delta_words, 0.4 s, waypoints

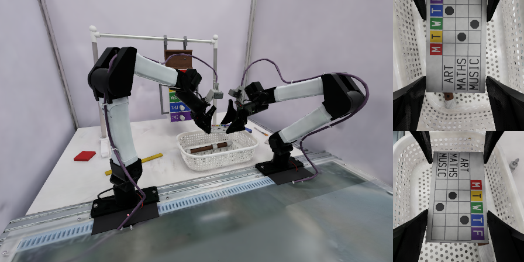R 131 309 756, -93 33 -16, -19 -5 98, 76. L 46 301 739, 69 70 19, 21 5 -98, 76. Camera 456, 0 40 91, 100 0 0

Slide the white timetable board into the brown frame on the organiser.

R right 0 tipaway 0 close 40 L left 3 up 2 near 1 tipaway 0 open 14
